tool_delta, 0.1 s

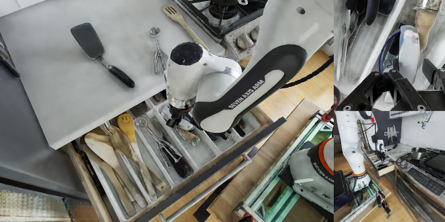R 43 695 314, 0 100 -2, -51 -1 -86, 41. Camera 591, 0 89 45, 100 0 0

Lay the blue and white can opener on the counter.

R498499511502499500501
